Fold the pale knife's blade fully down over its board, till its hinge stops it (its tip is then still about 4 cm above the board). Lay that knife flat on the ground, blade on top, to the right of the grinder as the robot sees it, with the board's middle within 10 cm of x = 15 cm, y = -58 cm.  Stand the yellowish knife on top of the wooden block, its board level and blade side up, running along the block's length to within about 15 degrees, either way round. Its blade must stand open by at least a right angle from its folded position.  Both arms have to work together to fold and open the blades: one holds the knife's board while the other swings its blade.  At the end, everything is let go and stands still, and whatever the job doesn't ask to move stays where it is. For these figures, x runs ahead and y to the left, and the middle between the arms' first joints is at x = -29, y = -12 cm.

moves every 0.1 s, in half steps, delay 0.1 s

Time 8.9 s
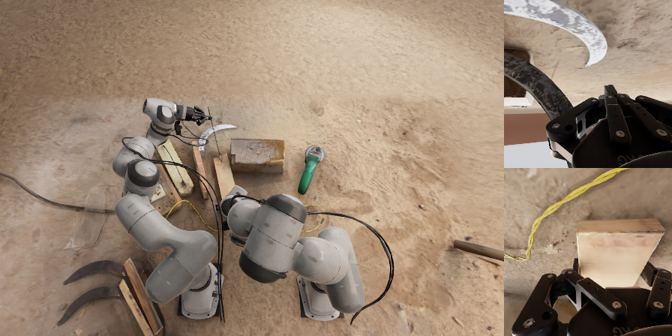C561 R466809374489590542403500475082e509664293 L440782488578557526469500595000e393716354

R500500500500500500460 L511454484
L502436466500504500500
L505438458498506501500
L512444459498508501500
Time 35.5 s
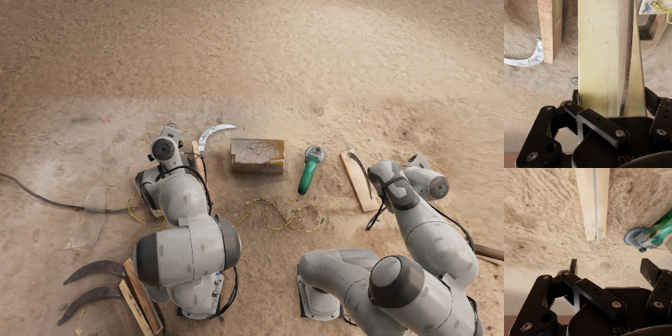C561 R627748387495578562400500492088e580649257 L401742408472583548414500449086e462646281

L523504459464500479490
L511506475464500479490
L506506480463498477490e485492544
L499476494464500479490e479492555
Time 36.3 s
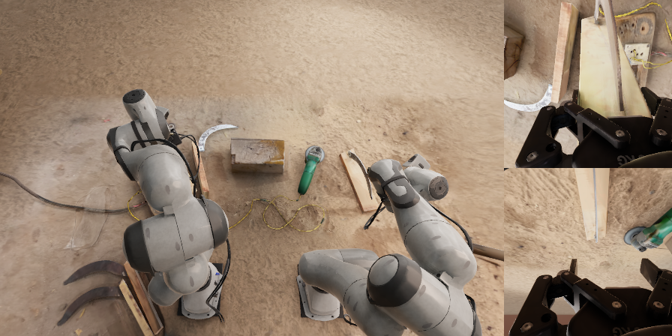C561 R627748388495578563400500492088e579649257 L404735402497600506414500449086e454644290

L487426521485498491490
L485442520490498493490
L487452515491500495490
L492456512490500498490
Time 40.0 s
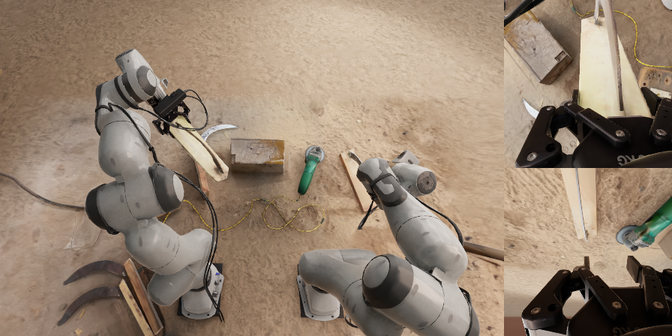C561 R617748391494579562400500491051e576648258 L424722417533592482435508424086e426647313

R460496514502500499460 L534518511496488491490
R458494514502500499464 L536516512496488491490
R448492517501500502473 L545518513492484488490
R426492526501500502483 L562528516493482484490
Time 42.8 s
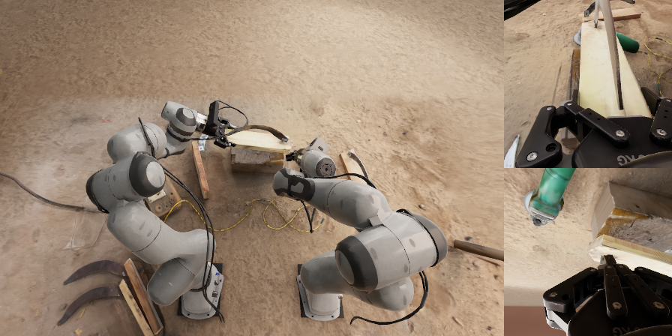C561 R539750410486573566402500479000e566642281 L477758433581559499498500400085e410661330

R456510509 L504542500
R458504510505498502500 L503532501
R447504508505496502500 L503534501501500497490
R423512508507496501500 L504556498
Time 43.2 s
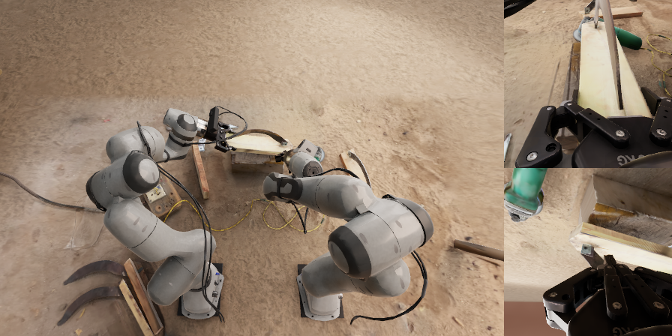C561 R528752411484571568403500477000e562642289 L477766434582557499499500400085e405666333

R454508510 L501542497
R458504508505498502500 L499524498
R446504507505496502500 L502518499500500500490
R423510508506496504500 L501534497
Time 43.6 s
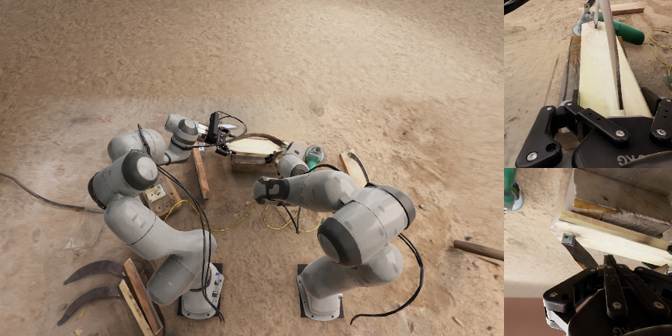C561 R517755412482569570403500474000e557643296 L477773434583555499499500400085e402670337

R452508510 L501532497
R468510517503498501500 L501524497
R470512520 L504518498
R458520523503498501500 L503524497e490514507
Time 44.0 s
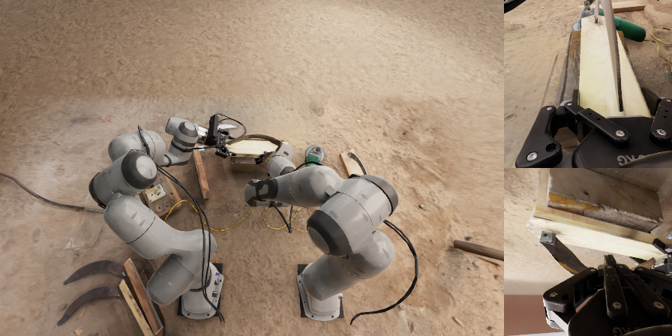C561 R506758415479568570404500472000e551645303 L476778434584554499499500400085e400673338

R466514522 L503524497e490516507
R477506512 L503518497
R483504512 L503508497
R489506514 L503506497
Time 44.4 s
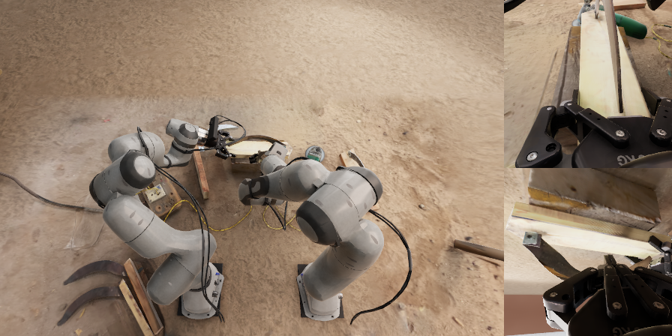C561 R501761418479567571404500472000e546648309 L476780434584554499499500400085e399675339

R491508515 L503506497
R492504512 L503506497
R490502511 L503506497
R490504513 L503508497
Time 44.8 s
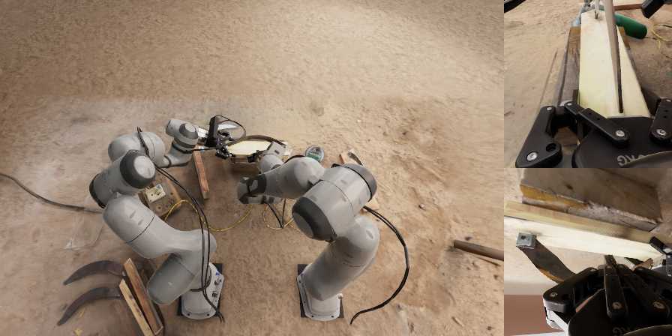C561 R500763420479567571404500472000e545649312 L476780434584554499499500400085e399675339

R492504512 L503506497
R496500506 L503506497
R499496503 L503506497
R498494501 L503506497
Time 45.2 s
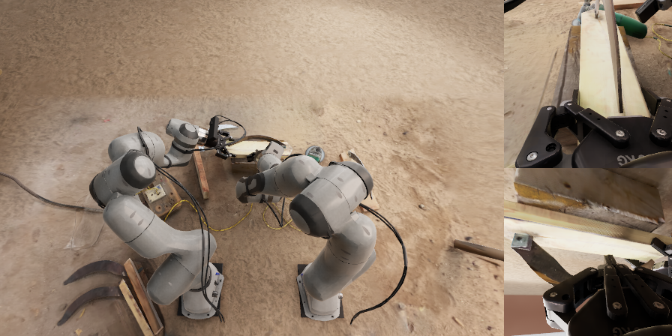C561 R499765421479567571404500472000e543650313 L476780434584555499499500400085e399675339

R498494501 L503506497
R498494501 L503506497
L503506497
L503506497
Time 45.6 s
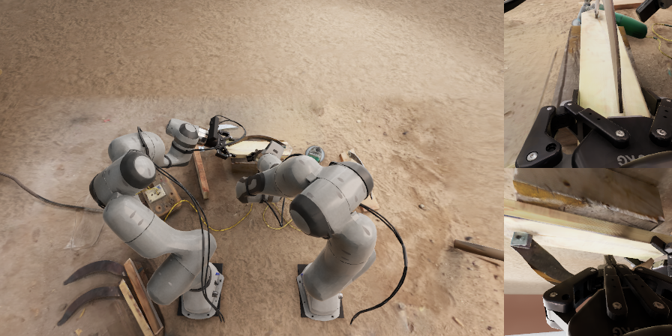C561 R499764421479567571404500472000e544650313 L476780434584555499499500400085e399675339

L503506497
L503506497
L503506497
L503506497
L503506497
L503506497
R496504526 L503506497
R494510551 L503506497
R492514571 L503506497
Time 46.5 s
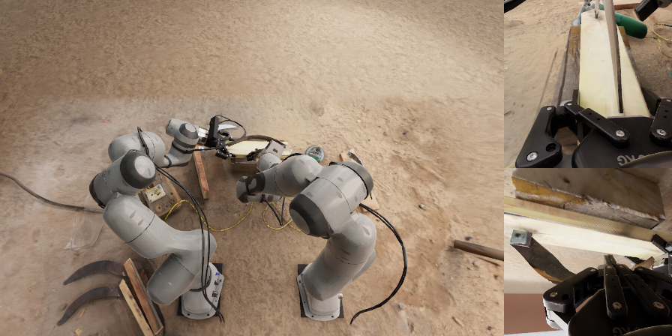C561 R498764424479566572404500472000e543651314 L476780434584555499499500400085e399675339

R493514573 L503506497
R500484544502500499500 L503506497
R508458518 L503506497
R528436499503504501500 L503506497
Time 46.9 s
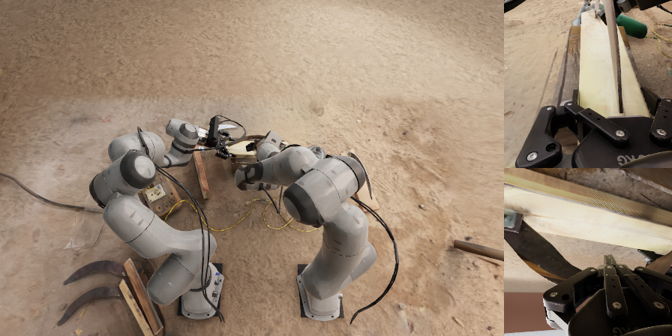C561 R498764435479566572404500472000e542654320 L476780434584555499499500400085e399675339

R540420502505506502500 L503506497
R558420507507508501500 L502506495
R564428506505508502500 L502506495
R567440507504506500500 L500506496
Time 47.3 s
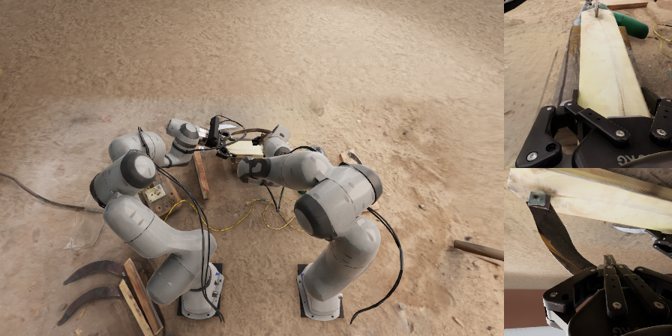C561 R507750434482564575403500477000e548648310 L476780434584555500500500400085e400675339

R567452507504504500500 L500506496
R552466509504504500500 L500506496
R559474509504506498500 L499506494
R564482506500506500500 L500504496
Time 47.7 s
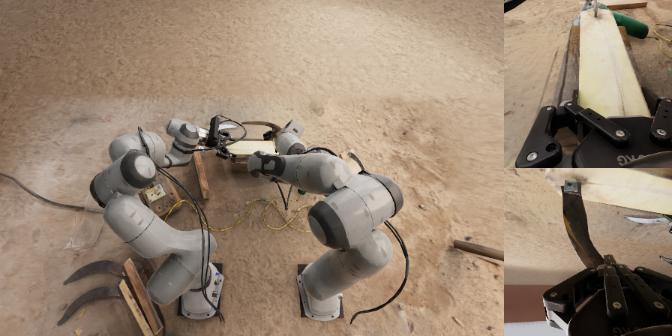C561 R520741435484562577402500480000e555645303 L477780434584555499499500400086e400675339

R559484504 L500504496
R562492501499504498500 L500504496
R561502499499504498500 L500504496
R554504502500504500500 L500504496
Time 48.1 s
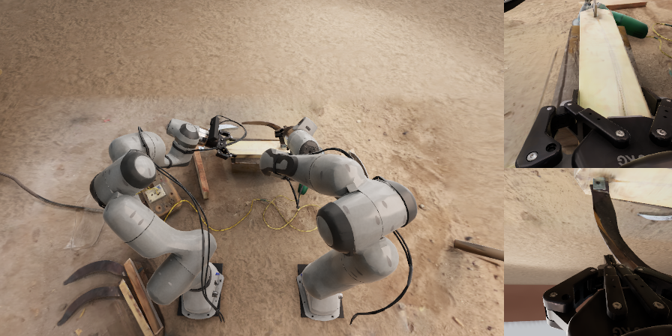C561 R532739436488562577401500484000e559644300 L477780434584555499499500400085e400675339

R559510500500504500500 L500504496
R559516500500504500500 L500504496
R552514503 L500504496
R552524503500504500500 L500504496
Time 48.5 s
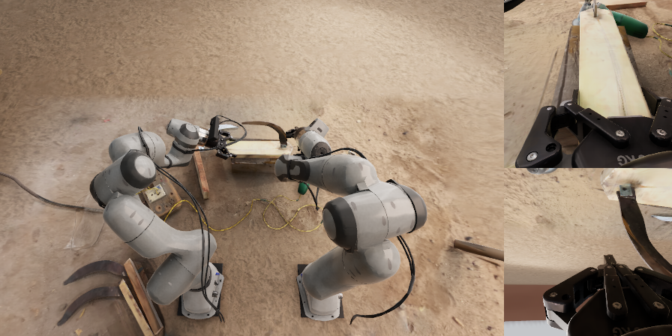C561 R545741436490562578401500487000e563644300 L477780434584555499499500400085e400675339

R554532502500506500500 L500504496
R547532503 L500504496
R541528504500504500500 L500504496
R537528505 L500504496
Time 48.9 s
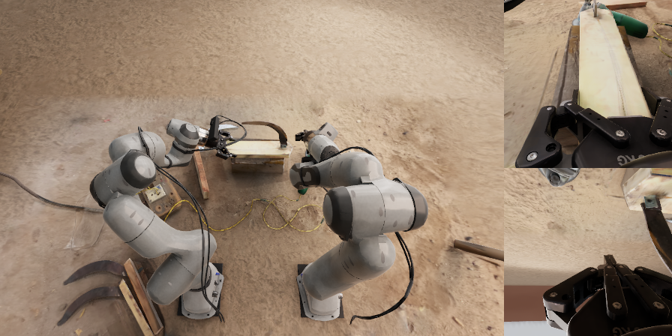C561 R555747436493562578400500490000e564645305 L477780434584555499499500400085e400675339

R522518505 L500504496
R509506505 L500504496
R492484486 L500504496
R490474467 L500504496
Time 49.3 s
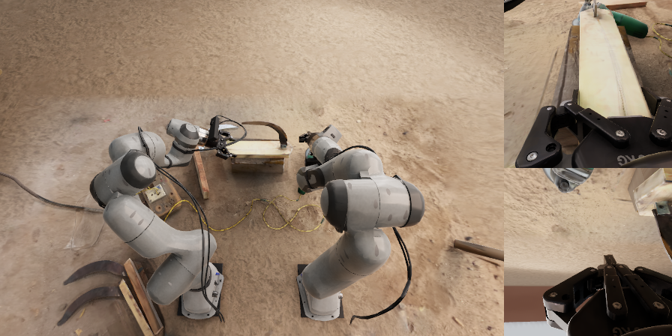C561 R559750436493562578400500491000e564645306 L477780434584555499499500400085e400675339

R486456445500500500540 L500504496
R487446438500500500540 L500504496
R494440443499502498540 L500504496
R500440452499502498540 L500504496
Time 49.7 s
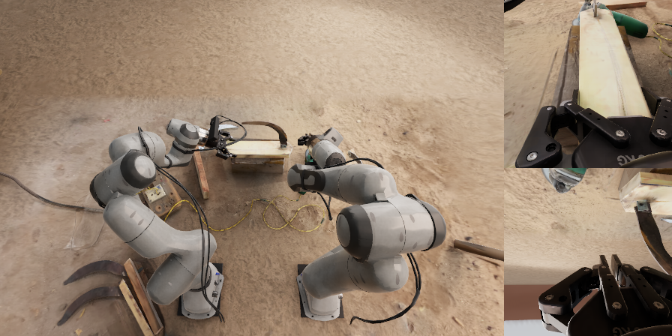C561 R556740425493562578400499491017e569643291 L477780434584555499499500400085e400675339

R503454468499500498540 L500504496
R504466474499498498540 L500504496
R503486488499500498540 L500504496
R501496497497500499539 L500504496
